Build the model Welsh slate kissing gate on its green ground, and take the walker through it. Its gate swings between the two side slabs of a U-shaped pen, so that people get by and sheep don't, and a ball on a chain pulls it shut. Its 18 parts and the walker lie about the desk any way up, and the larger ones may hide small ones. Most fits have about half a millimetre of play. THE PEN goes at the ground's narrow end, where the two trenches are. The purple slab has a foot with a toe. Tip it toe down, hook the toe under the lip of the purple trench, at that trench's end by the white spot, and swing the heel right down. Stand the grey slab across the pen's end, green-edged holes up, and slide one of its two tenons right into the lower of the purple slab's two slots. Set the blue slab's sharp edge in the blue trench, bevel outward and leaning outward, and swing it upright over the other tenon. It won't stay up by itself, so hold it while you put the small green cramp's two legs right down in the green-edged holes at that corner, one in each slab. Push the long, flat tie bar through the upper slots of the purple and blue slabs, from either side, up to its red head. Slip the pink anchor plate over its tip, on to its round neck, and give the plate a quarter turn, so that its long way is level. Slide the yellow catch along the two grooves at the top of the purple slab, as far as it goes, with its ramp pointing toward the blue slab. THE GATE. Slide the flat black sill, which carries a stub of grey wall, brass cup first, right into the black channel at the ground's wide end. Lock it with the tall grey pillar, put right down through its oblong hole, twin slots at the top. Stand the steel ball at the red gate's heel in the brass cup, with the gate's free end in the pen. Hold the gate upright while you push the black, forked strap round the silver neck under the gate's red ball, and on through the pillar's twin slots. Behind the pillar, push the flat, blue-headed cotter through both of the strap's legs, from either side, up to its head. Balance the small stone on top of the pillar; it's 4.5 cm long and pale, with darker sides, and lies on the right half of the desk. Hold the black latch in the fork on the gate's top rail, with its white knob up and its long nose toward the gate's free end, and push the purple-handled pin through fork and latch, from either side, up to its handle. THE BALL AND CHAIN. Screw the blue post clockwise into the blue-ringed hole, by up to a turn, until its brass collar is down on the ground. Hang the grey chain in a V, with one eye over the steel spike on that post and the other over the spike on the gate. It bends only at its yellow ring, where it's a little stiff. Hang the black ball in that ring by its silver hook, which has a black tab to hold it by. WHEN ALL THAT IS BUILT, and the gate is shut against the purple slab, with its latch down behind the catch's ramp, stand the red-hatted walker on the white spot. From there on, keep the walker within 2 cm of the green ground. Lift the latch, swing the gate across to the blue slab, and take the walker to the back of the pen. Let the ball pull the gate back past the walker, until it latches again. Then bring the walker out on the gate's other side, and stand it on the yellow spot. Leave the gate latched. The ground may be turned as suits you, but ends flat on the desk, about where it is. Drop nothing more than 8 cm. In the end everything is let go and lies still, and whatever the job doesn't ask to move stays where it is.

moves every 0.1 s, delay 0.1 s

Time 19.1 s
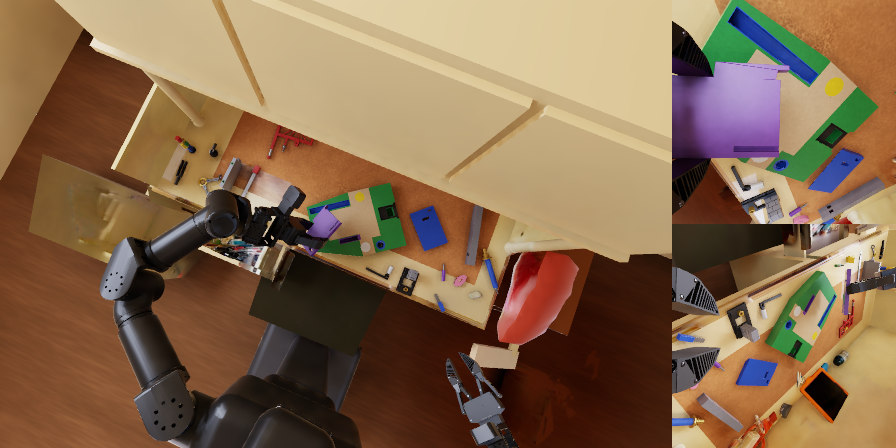C583 R580729188469553578577465554030e552730076 L491757271564576495557448436072e384700237

R495500506500497498500 L509498491499501497490
R494500507501496498500 L509498489499501496490
R493499508501495498500 L509497489499501496490
R493500508501496497500 L509497489498501497490
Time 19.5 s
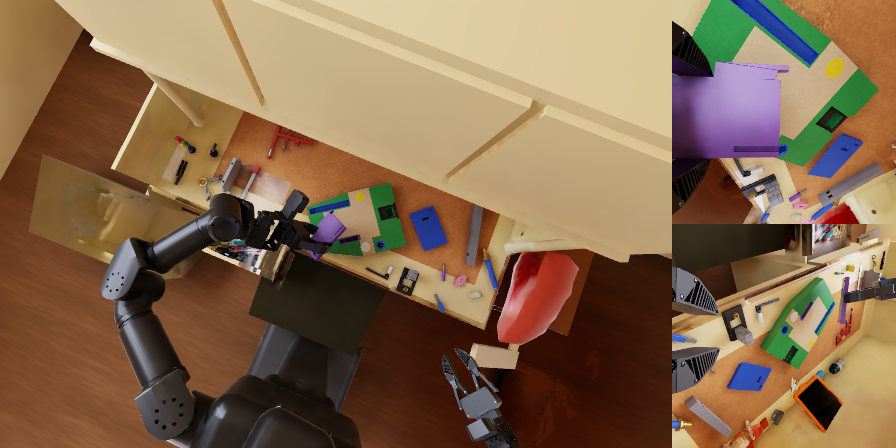C583 R577729191466554577573463558030e554729077 L495755268568573493553445436072e384701237

R493500508501496497500 L510497489498502497490
R492500507501495498500 L510497489499502496490
R493499508501495497500 L510497489499501496490
R495500506500497498500 L507498490498501497490
